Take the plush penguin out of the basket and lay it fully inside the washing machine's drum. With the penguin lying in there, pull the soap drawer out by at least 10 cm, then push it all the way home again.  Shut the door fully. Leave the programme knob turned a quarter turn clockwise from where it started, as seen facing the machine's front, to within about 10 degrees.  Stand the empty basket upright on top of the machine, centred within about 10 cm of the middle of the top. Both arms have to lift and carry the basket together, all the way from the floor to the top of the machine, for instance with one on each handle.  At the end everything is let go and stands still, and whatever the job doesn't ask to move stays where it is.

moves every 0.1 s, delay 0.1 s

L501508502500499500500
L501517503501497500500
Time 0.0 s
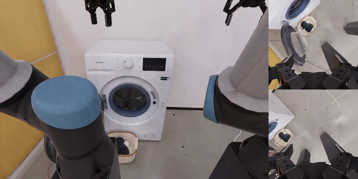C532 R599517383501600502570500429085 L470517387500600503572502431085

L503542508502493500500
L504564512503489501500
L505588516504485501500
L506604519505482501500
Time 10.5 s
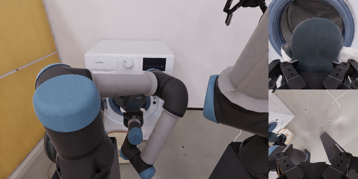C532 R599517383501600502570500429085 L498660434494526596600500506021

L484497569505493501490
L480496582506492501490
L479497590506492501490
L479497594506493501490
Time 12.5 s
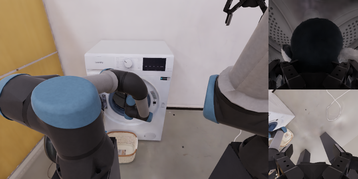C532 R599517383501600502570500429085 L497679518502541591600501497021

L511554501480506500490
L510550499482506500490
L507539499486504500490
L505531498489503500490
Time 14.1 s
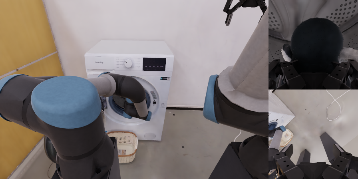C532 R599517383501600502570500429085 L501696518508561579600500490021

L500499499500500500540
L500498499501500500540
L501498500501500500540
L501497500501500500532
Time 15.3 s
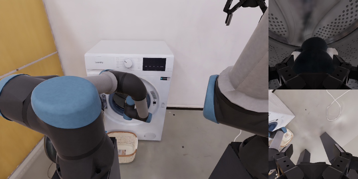C532 R599517383501600502570500429085 L498686514504549587600501495085

L480442441529488500500
L481451424527488501500
L482458412524489501500
L487465404516491500500
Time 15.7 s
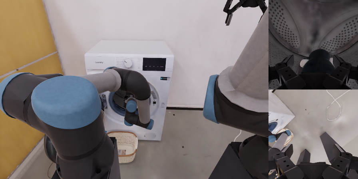C532 R599517383501600502570500429085 L493673499495527596600501505085

L491469399509493500500
L495468398502495500500
L497466399497496499500
L498459402492498499500
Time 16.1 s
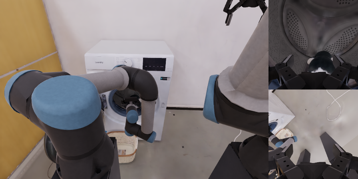C532 R599517383501600502570500429085 L491666478490521597599500510085

L498452406487500498500
L498450417485501498500
L498449427483502498500
L498458444486502499500
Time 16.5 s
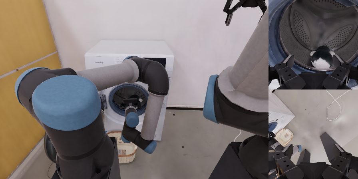C532 R599517383501600502570500429085 L490656455489529595599500511085

L498467458488502499500
L499478474492501499500
L499487485495501499500
L500494492
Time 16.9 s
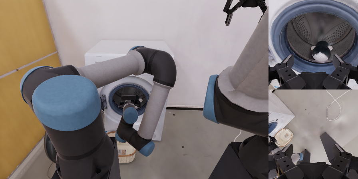C532 R599517383501600502570500429085 L490647443491540591600500510085

L500498496
hold
hold
hold
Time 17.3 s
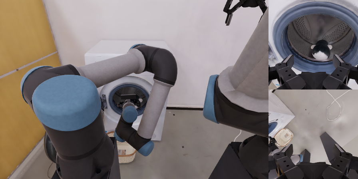C532 R599517383501600502570500429085 L489646442492541591600500509085

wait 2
L498493499498502501500
L496486498497504501500
L489465493492510502489
L483446488488516503489
L476425483484522503478
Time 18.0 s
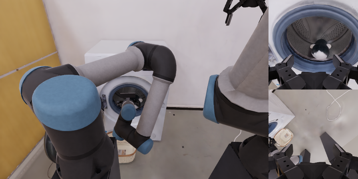C532 R599517383501600502570500429085 L489641441496545589600501504085

L472411479481527504478
L465403476479530504475
L460400472478532505479
L450404468479535506476
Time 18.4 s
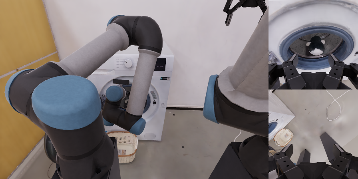C532 R599517383501600502570500429085 L483623438511557581599504484065

L441408465479537507480
L430419462481540508477
L422427460483541509480
L412440459485542509478
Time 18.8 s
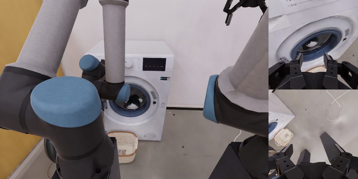C532 R599517383501600502570500429085 L468599431530574560587505450043

L405450458488543509482
L398459459489544510480
L391465458491546510484
L386469458491547511482
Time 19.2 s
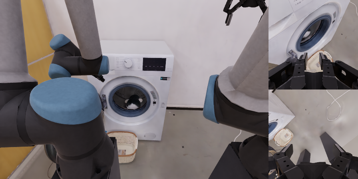C532 R599517383501600502570500429085 L450591423539582542569504427026

L382471457492548511485
L382478458492549510483
L383484459493550509486
L397510467494550506488
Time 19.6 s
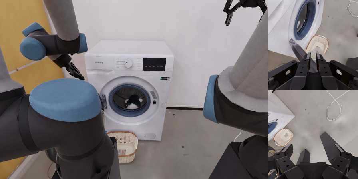C532 R599517383501600502570500429085 L421585414543589518533503406010

L411535476496549502491
L433564487497544498495
L450585496498538496500
L473594497499527496500
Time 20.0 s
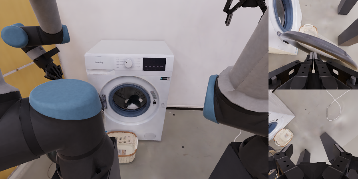C532 R599517383501600502570500429085 L401594409544590497494500400001

L491597496500518497500
L512577490500510498500
L528556485500505499499
L535534483500501500499
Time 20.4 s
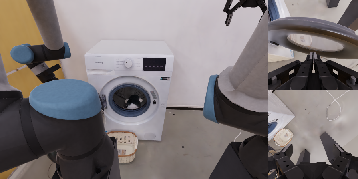C532 R599517383501600502570500429085 L400615408546588490479500402001

L537520483500499500499
L538511483500494500499
L538505483500490500499
L546502481500480500499
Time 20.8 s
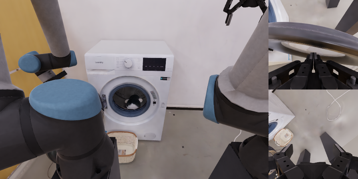C532 R599517383501600502570500429085 L409620404546588491482500402001

L555501480500472500499
L565500481500467500499
L572499483500465500499
L577499489500464500499
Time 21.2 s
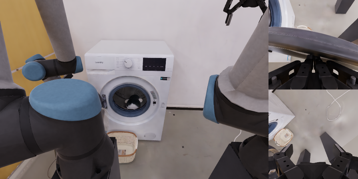C532 R599517383501600502570500429085 L422620399546589502505500400001

L580498493501464499499
L581498501501464499499
L581498506501464499499
L580499512501464499499
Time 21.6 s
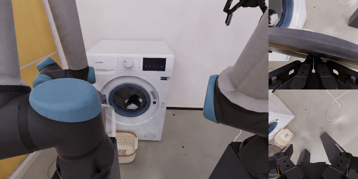C532 R599517383501600502570500429085 L441620398543589516535500406001

L580499516501464498499
L579501519502465497499
L579502521502466496499
L578504523504468495499
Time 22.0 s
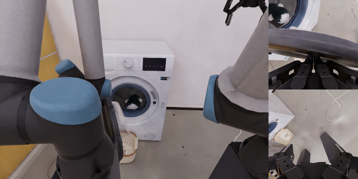C532 R599517383501600502570500429085 L458620402538588528558501418001

L578506525505469495499
L576507529506471495499
L575508532506472495499
L570509535507474495499
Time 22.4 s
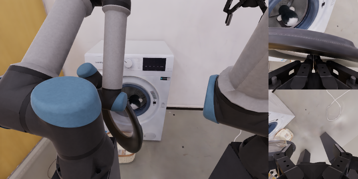C532 R599517383501600502570500429085 L477622408532586540577501436001

L566509538507475495499
L560508540507477495499
L555508541507478496499
L550507543506479497499
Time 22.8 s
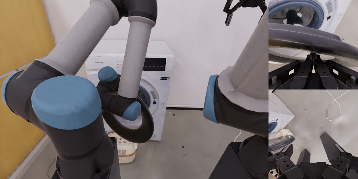C532 R599517383501600502570500429085 L495624418525582551590500456001

L546507545506479497499
L541507546506480498499
L537506548505481498499
L531505547504482499499
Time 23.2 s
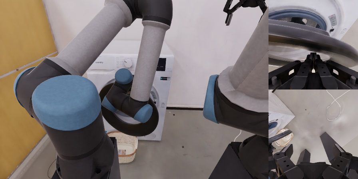C532 R599517383501600502570500429085 L505626428517579559596500472001

L526503545504484499499
L520502543503485500499
L516501541502487500499
L513500536502488500499
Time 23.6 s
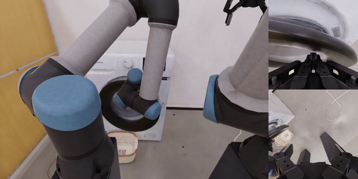C532 R599517383501600502570500429085 L511627437510578562599500484001

L511500533502490500499
L508499526501492500499
L507499520501494500499
L505499513501496500499
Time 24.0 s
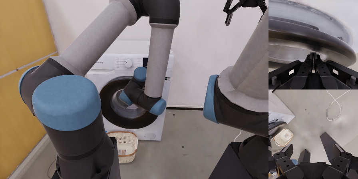C532 R599517383501600502570500429085 L514627445504577563600501493001

L503499509
L502499506
L501498504
L501499503
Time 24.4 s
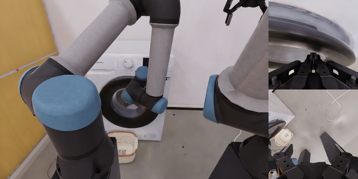C532 R599517383501600502570500429085 L514627447503577564600501495001

L501499502
L501499502
L501499502
hold
hold
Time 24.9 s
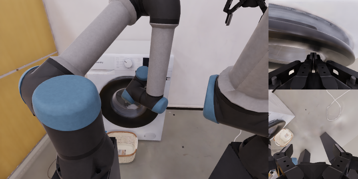C532 R599517383501600502570500429085 L514627447502577564600501495001

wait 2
L499500501
L499500502
L500500503
L500500503
L500500503
L499500503
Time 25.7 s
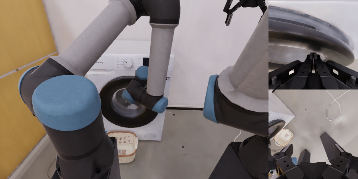C532 R599517383501600502570500429085 L515627448503577564600501495001

L499500504
L499500504
L499500504
L499500504
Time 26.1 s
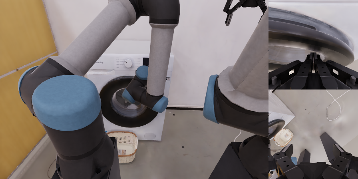C532 R599517383501600502570500429085 L515627449503577564600501495001

L499500503
L499500503
L500500500
hold
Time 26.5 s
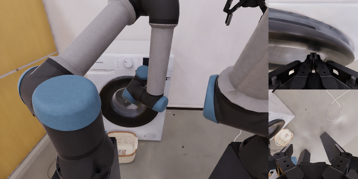C532 R599517383501600502570500429085 L515627449503577564600501495001

L500500499
hold
L496496494502500500499
L492493488504500500499
L476483476511500499499
L462475465517500499499
L440469468525500499499
L422465475532500499499
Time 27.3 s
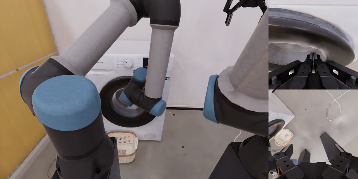C532 R599517383501600502570500429085 L509622444503570572600500495001

L408463486536500499499
L399463494538500499499
L394463499539499500499
L391464501539499500499
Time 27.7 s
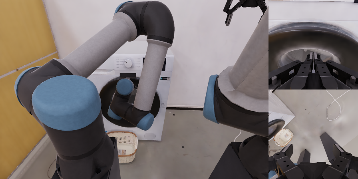C532 R599517383501600502570500429085 L488613443505545589600499495001

L391464503540499500499
L392465505540499500499
L398466511538499500499
L404467516535499501499
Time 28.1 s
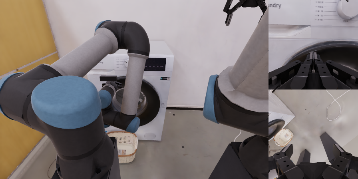C532 R599517383501600502570500429085 L462604445505513599600498495001

L419472521529500501499
L433477525524500501499
L451483522517500501499
L465489519512500501499
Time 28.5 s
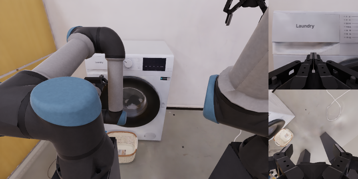C532 R599517383501600502570500429085 L445598450505491599600499495001

L478494512507500500499
L487498507504500500499
L493500503
L496502501
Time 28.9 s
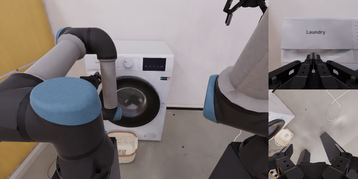C532 R599517383501600502570500429085 L439595454505483598600500495001

L498503500
L498503499
L499503499
L499502499
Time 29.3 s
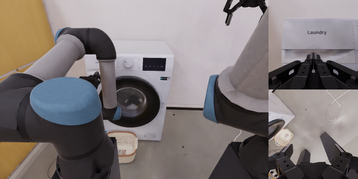C532 R599517383501600502570500429085 L438595455505482598600500495001

hold
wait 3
L502500505
L503501510
L503500517
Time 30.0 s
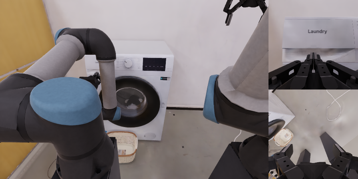C532 R599517383501600502570500429085 L438596455505483598600500495001

L503499523
L503498526
L502496527
L502495524
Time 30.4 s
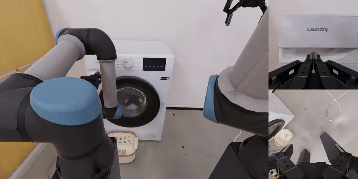C532 R599517383501600502570500429085 L439597459505483598600500495001

L502495521
L502493516
L501492511
L501491508
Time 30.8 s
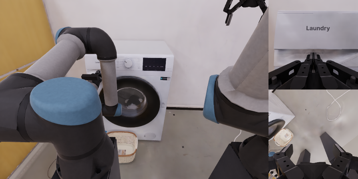C532 R599517383501600502570500429085 L439596464505483599600500495001

L501490505
L501491503
L501493502
L501494502
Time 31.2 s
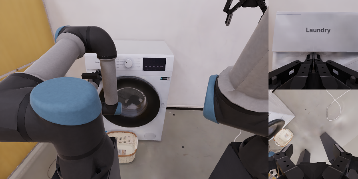C532 R599517383501600502570500429085 L439595465505483598600500495001

L501496501
L501496501
L501496501
L501496501
L501497501
L501497501
L501497498
L501497495
L500497488
L500497480
L500497469
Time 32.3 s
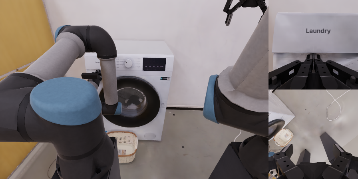C532 R599517383501600502570500429085 L439595464505484599600500495001

L499497460
L499498453
L499498448
L498498446
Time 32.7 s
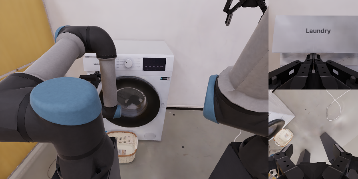C532 R599517383501600502570500429085 L438595454504484599600500495001

L498498445
L498498448
L499499452
L499499462
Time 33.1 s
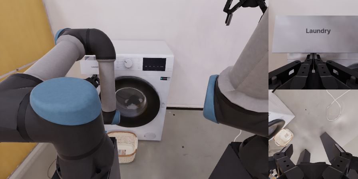C532 R599517383501600502570500429085 L438595442505484599600500495001

L499499470
L499498480
L500498488
L500498492
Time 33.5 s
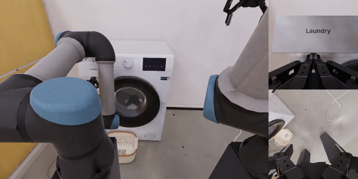C532 R599517383501600502570500429085 L438595436505484599600500495001

L500498495
L500498496
L500498497
L500498497
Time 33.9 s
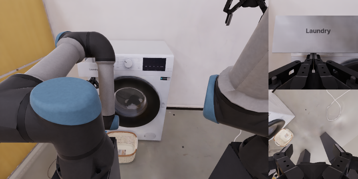C532 R599517383501600502570500429085 L437595435505484599600500495001

L500498498
L500498498
hold
hold
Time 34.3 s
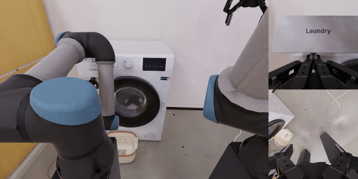C532 R599517383501600502570500429085 L437595435505483598600500495001

L500500500
L500502500
L501506496
L501510491
L501506479
L500502469
L500486473
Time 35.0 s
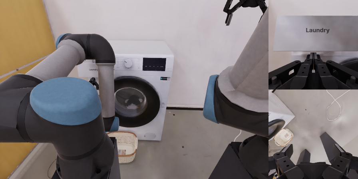C532 R599517383501600502570500429085 L438595431505482598600500495001

L499472480
L500472504
L500475525
L501484544
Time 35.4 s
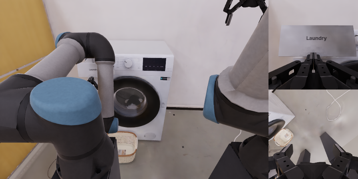C532 R599517383501600502570500429085 L438589428505482598600500495001

L501492556
L502496564
L502499568
L502500564
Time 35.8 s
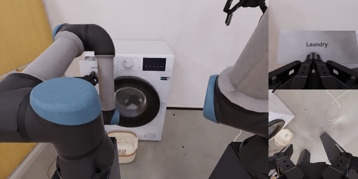C532 R599517383501600502570500429085 L438587441505482598600500495001

L502501558
L501501547
L501501538
L501502528
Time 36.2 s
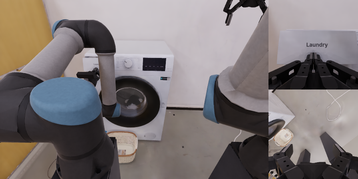C532 R599517383501600502570500429085 L439587453505482598600500495001

L501502521
L500502514
L500502509
L500502506
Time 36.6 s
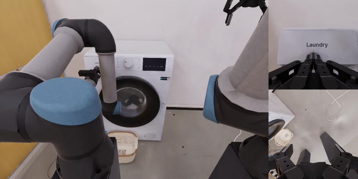C532 R599517383501600502570500429085 L439587458505482598600500495001

L500502504
L500502504
L500502503
L500501502
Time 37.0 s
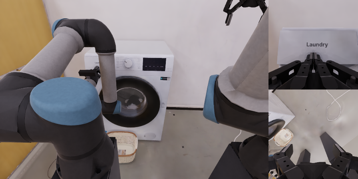C532 R599517383501600502570500429085 L439587459505482598600500495001

hold
hold
L500500501
L500500501
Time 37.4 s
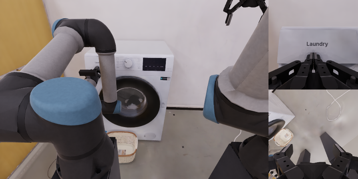C532 R599517383501600502570500429085 L439587460505483598600500495001

hold
L500500502
L500500502
L500500503
L500500503
L500500502
L501500502
